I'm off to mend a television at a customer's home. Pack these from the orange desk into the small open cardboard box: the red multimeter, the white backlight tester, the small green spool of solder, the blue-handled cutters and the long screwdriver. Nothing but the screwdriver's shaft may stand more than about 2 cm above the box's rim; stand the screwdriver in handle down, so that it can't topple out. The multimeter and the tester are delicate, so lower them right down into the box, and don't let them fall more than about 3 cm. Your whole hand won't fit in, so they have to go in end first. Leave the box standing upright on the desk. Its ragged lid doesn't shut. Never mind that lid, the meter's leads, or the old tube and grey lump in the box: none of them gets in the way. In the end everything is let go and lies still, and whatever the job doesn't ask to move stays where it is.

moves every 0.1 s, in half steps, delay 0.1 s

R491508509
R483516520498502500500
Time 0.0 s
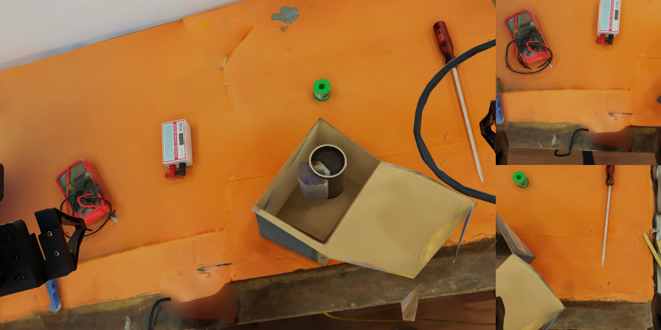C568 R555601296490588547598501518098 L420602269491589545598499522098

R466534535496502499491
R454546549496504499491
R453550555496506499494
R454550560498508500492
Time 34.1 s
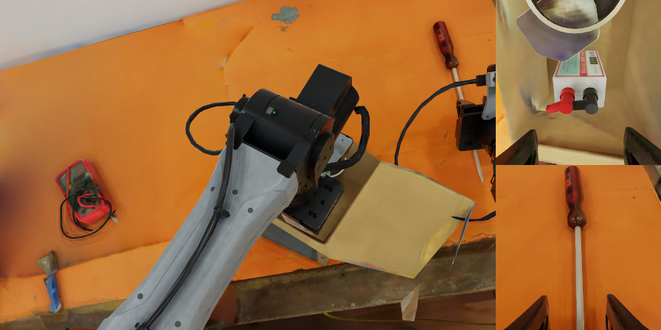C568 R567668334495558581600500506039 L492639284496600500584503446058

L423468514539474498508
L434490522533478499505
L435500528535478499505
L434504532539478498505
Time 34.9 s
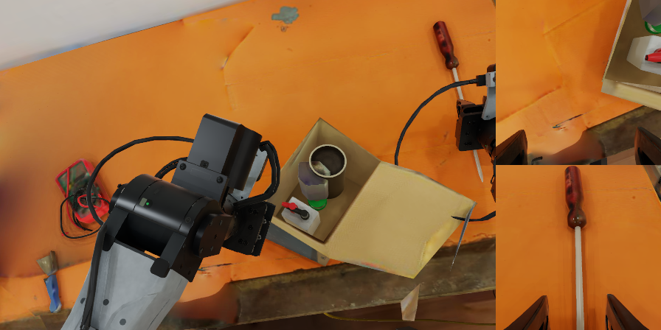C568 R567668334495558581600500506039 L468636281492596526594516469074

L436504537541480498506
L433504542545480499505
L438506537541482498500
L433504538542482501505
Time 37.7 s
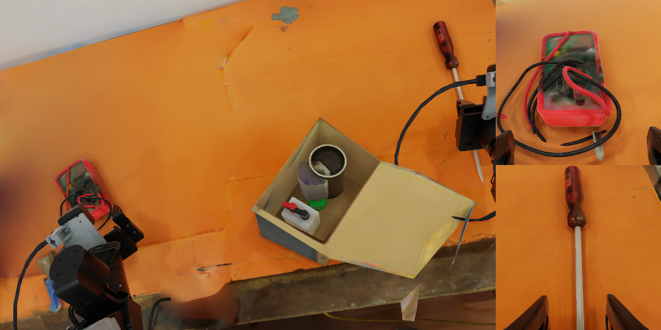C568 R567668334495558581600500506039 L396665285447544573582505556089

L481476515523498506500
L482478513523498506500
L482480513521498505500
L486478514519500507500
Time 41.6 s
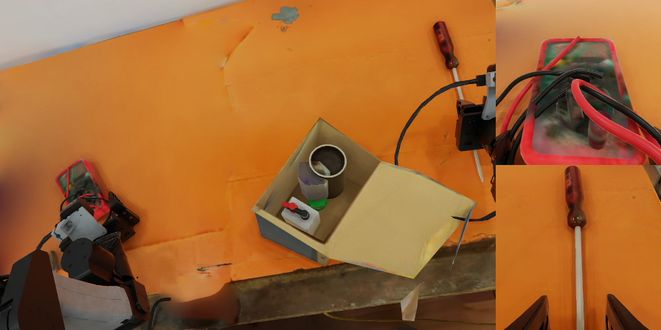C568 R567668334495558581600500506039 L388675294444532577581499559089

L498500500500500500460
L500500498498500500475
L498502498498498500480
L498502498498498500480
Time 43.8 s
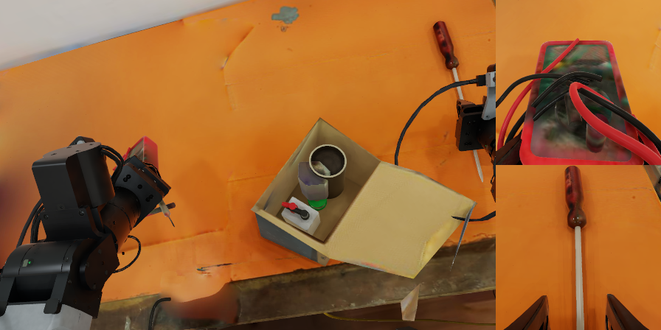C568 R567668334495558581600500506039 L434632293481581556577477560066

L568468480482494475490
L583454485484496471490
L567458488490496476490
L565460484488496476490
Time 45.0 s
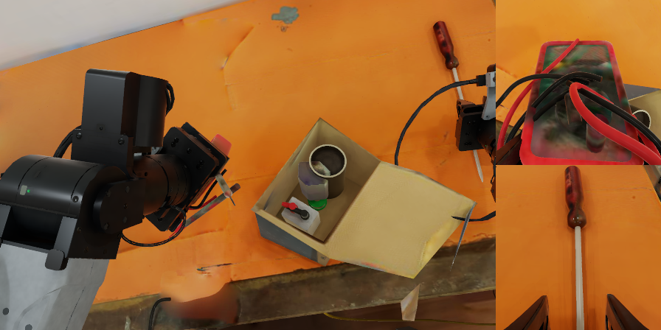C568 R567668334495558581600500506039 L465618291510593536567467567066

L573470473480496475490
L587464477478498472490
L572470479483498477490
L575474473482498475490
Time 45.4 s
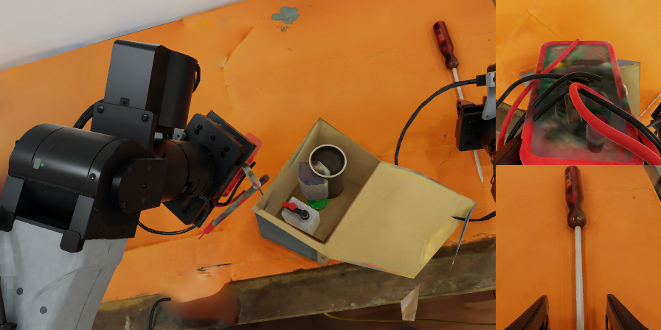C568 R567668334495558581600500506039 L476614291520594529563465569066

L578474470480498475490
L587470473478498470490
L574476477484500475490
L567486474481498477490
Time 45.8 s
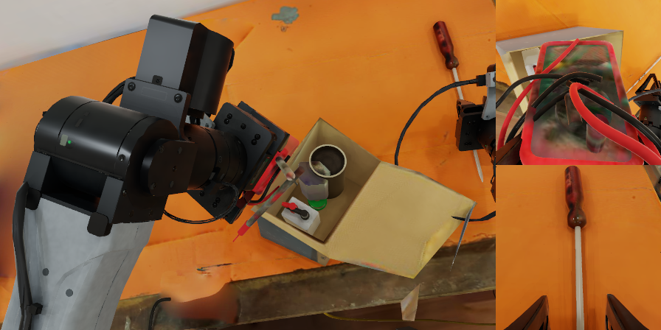C568 R567668334495558581600500506039 L487611290530593523560463571066

L559490475481498479490
L556490476483498479490
L554492478485500479490
L548490479489500482490
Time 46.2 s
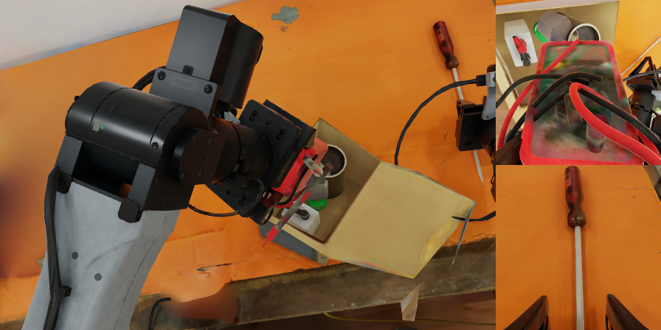C568 R567668334495558581600500506039 L494611288537591517556464574066

L543488484491500482490
L534488487494500487490
L532490491494500487490
L532490491494502487490
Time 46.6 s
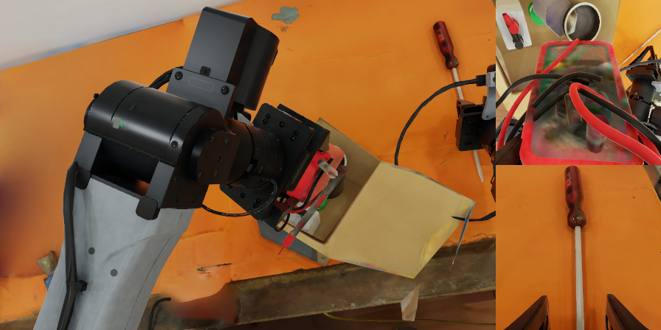C568 R567668334495558581600500506039 L498612287541590513554464576066

L534492491494502485490
L534494489494502485490
L532492489496502487490
L526494488496502489490
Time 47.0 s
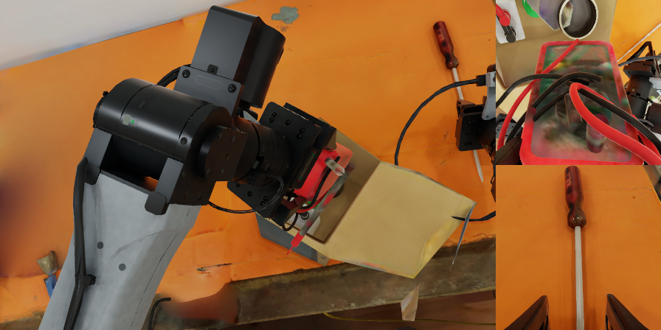C568 R567668334495558581600500506039 L500612288544589512553464577066

L520496487495502491490
L516496486495502493490
L514496486495502493490
L514496486495502493490
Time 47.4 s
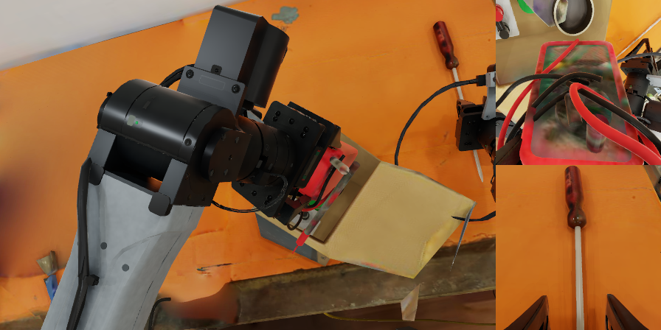C568 R567668334495558581600500506039 L501612288545588512552463577066

L512496488495502495490
L507496491
L503496494
L501496496
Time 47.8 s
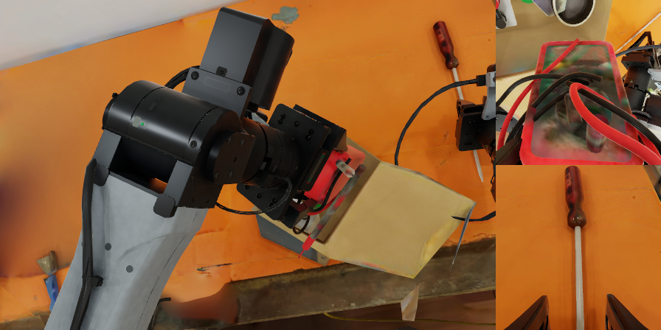C568 R567668334495558581600500506039 L503612286547588510552463577066

hold
hold
hold
hold
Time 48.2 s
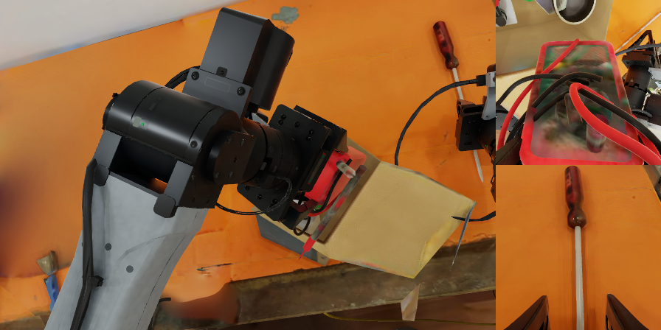C568 R567668334495558581600500506039 L503612286547588509552463577066

hold
hold
hold
hold
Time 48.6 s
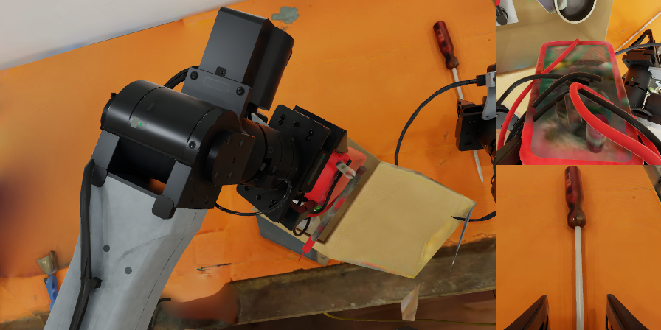C568 R567668334495558581600500506039 L503611286547588510552463577066

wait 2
L500506502
L499510504498502502490
L501526508493504503490
L502542510489504506490
L506560513484504510490
L508570511482504511490
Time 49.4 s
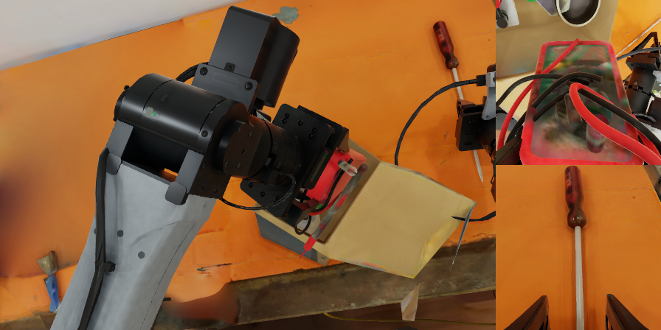C568 R567668334495558581600500506039 L504615287546589506553467578066

L510572512482504513490
L510574512482504513490
L508574511481502515490
L505576509483502516490
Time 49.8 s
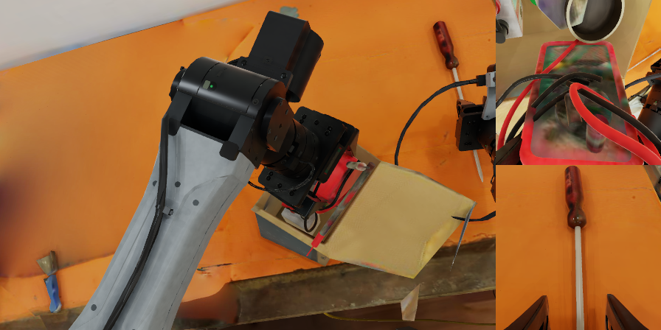C568 R567668334495558581600500506039 L507626290541591496555478580066

L504576511483500516490
L503570509485500516490
L499554508490500513490
L495546503492500511490
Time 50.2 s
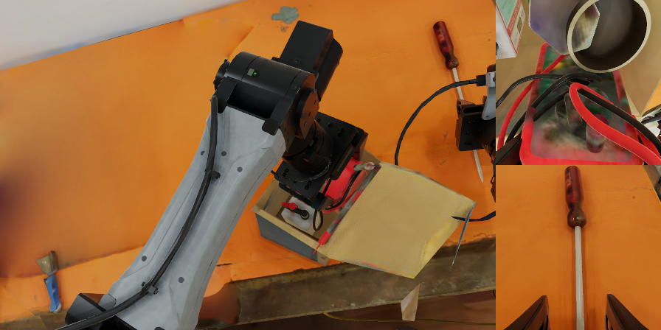C568 R567668334495558581600500506039 L509638292536592488557488581066

L494538501492498511490
L494538501492498511490
L494538499492498511490
L492536499495498509490
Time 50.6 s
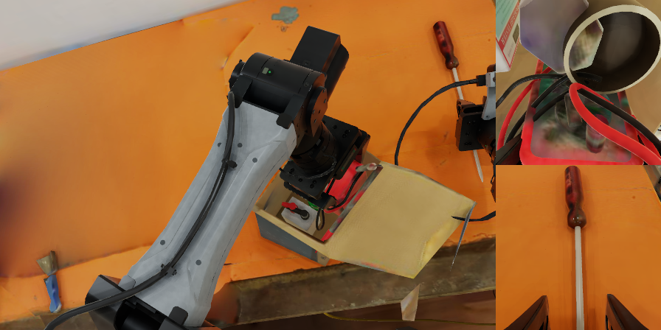C568 R567668334495558581600500506039 L510642292534593485557492581066

L490528498497500508490
L490530496497500508490
L489536494495500507490
L489532494497500508490
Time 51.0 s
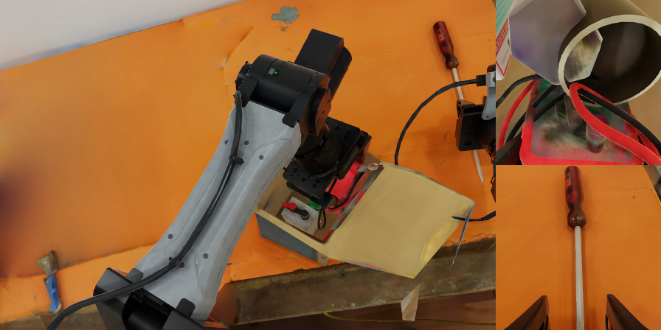C568 R567668334495558581600500506039 L510645293534593485557492581066

L489530494497500508490
L489530492497500508490
L489524492497500508490
L489520492497498508490
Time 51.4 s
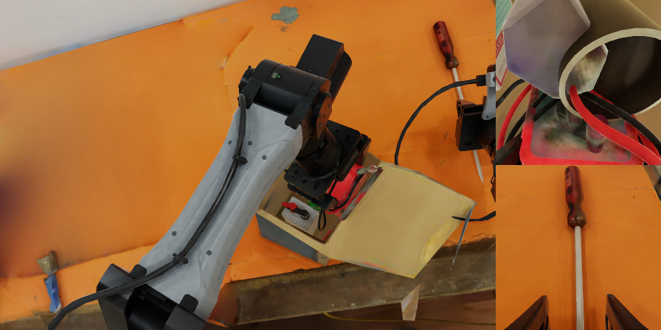C568 R567668334495558581600500506039 L510647293533593485558493581066

L487516492497498508490
L487516492497498508490
L487514492497500506490
L487512492497500506490
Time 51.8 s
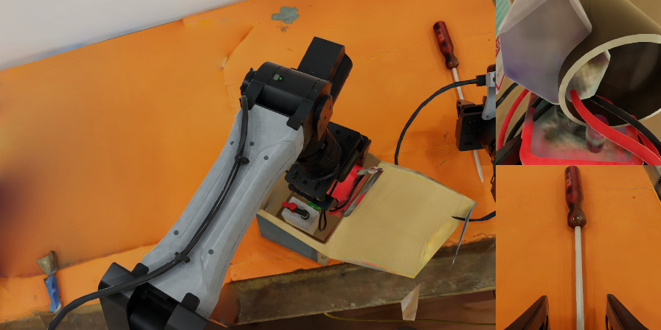C568 R567668334495558581600500506039 L510648293533593485557493582066

L489508492497500506490
L491502495
L492500497
L495498495
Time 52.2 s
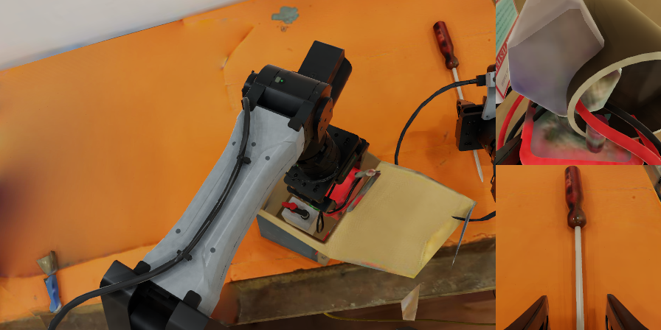C568 R567668334495559581600500506039 L509650293531594484557494582066

L497498495
L497498495
L497498495
L499498496
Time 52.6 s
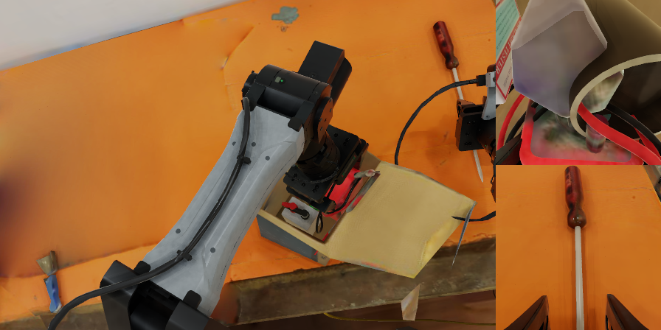C568 R567668334495559581600500506039 L509650292531594484557495582066

hold
hold
hold
hold
L500498500500500500514
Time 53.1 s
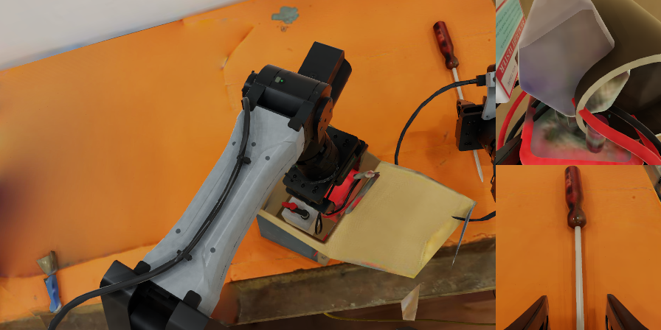C568 R567668334495559581600500506039 L509650292531594483558496582066

L500498500500500500509
L500498500500500500507
hold
hold
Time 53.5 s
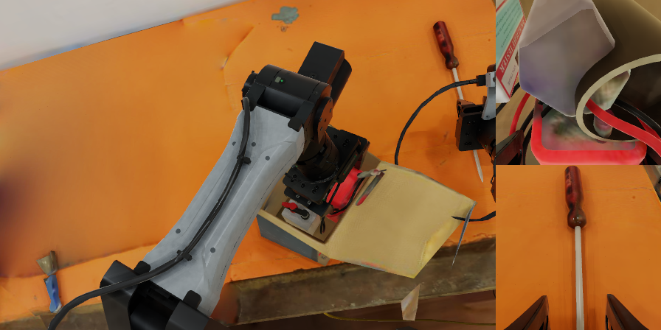C568 R567668334495559581600500506039 L509650292531594483558496582075

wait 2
L500494502
L500490502
L498466500504500499500
L496448497507500497500
L475428490514502502500
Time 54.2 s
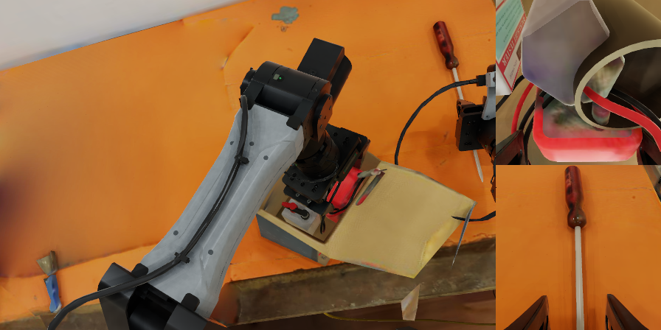C568 R567668334495559581600500506039 L509647292531594484557495582075

L454410483523504506500
L431426475526506512495
L414456470527508518495
L403490473523506524500
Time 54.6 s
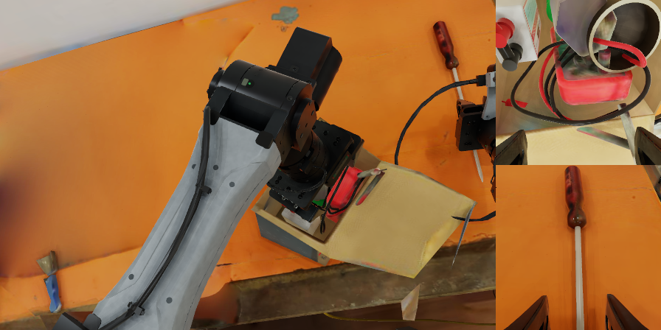C568 R567668334495559581600500506039 L504634288531595493559487580071

L403514483524506526500
L408520494528508527500
L410518496531510525500
L436510510527508518500
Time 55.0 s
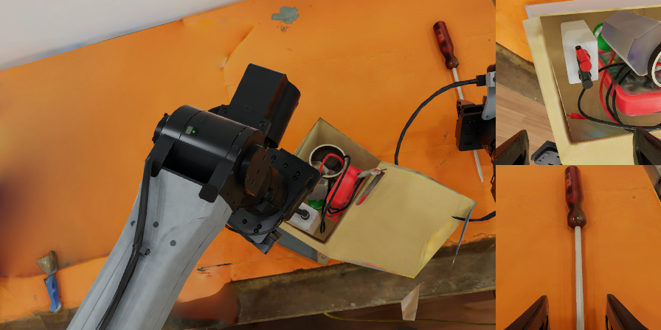C568 R567668334495559581600500506039 L489634280519598499563489577070

L434512510527508518493
L430518507527508518493
L414526495527508522500
L435514504526506518500
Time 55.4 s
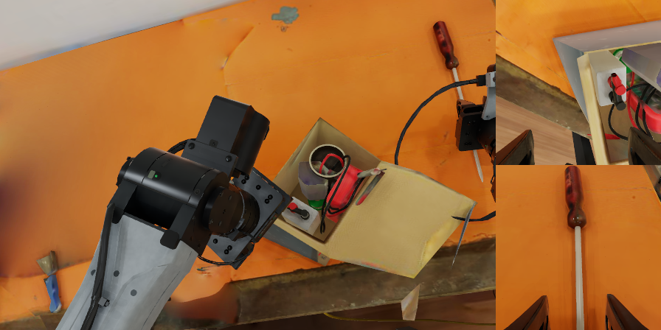C568 R567668334495559581600500506038 L478635276512599507566487574064

L434512508527506518500
L430518507527508520500
L413526499529508525500
L432516506523506520500
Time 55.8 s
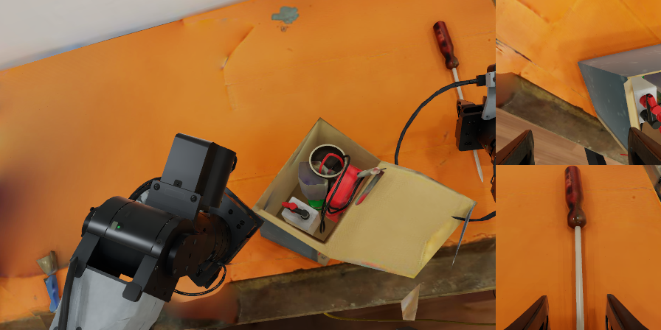C568 R567668334495559581600500506038 L468637272505599516569485571064

L434512508527508520493
L430516509527508522493
L413526499529508525500
L432514506523506520500
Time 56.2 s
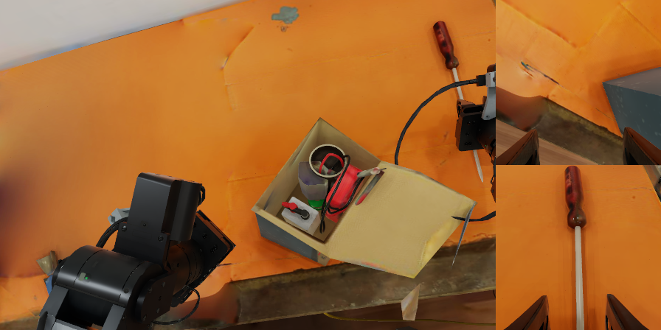C568 R567668334495559581600500506038 L457640267498597525572484568057

L434512510527508522500
L429514511527510524500
L413524499528510527500
L432512508523508522500
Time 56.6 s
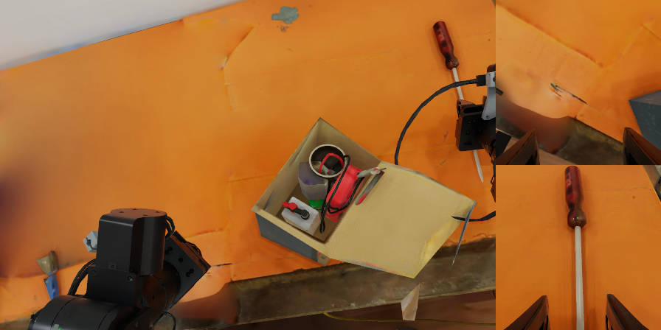C568 R567668334495559581600500506038 L447643263491594533574484565057

L434510510525510522494
L429512511527512524494
L415522499526510526500
L438510507523510522500
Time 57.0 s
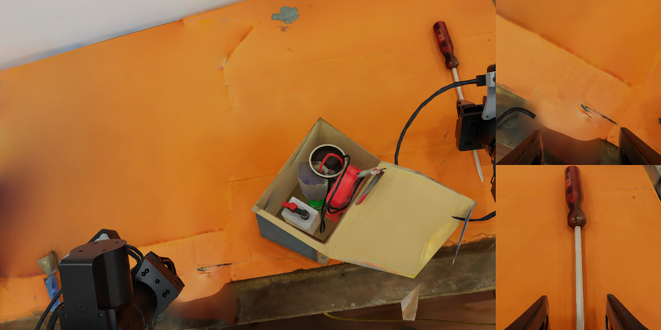C568 R567668334495559581600500506038 L435646259484589542576485563051

L441506513525514522500
L435510514527516522500
L419516502529516525500
L442506511525516522500
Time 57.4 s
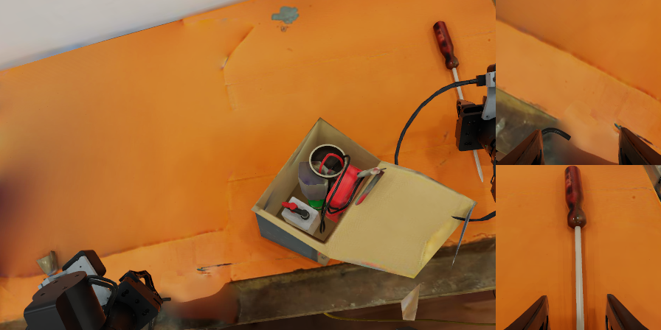C568 R567668334495559581600500506038 L425650255476584549577486562051

L445500518525522524500
L438502519529524525500
L418510505530518527500
L441502513525520524500
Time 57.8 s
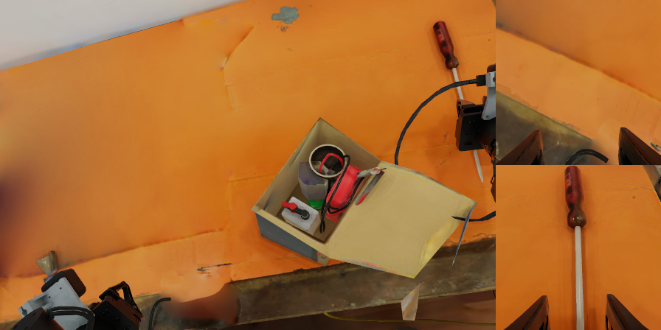C568 R567668334495559581600500506038 L414653251470578556579487560051

L444494520528526529500
L434492520532528531500
L415506503531520533500
L438498511526522528500
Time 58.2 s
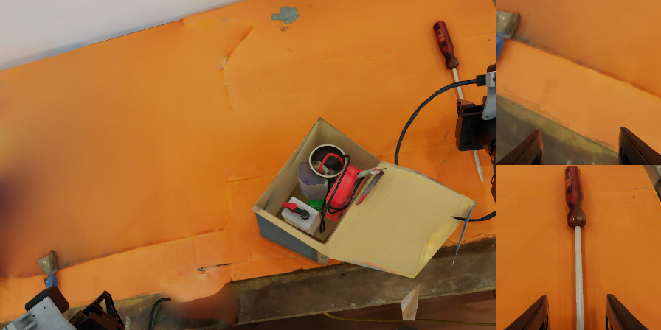C568 R567668334495559581600500506038 L405657248467571562581487558051

L437490516527526535500
L427486513530526539500
L413496501532520541500
L434492506527518537500
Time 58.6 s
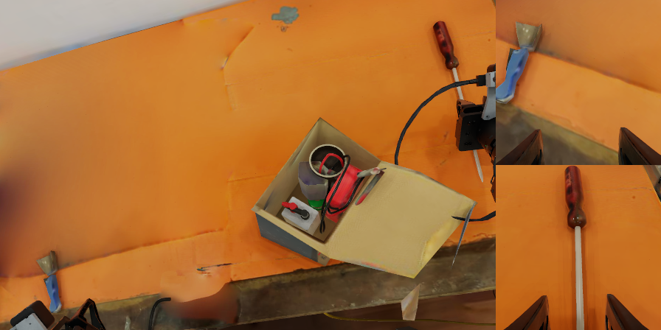C568 R567668334495559581600500506038 L395661245465563569583487554051

L440486511524520540500
L440474511523520544500
L439484505522516538500
L445484504519514535500
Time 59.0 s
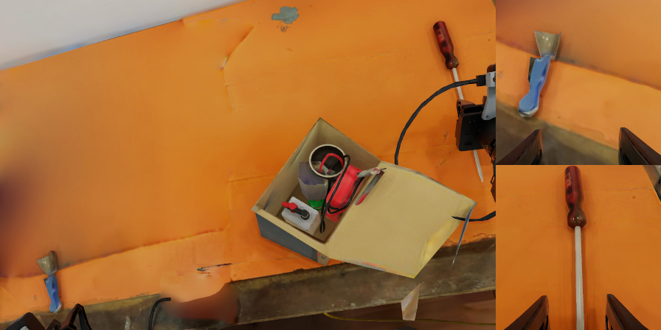C568 R567668334495559581600500506038 L387666243465555576586487549051

L450476506519514535500
L454472507515512535500
L459474506513510530500
L463478504512508528500
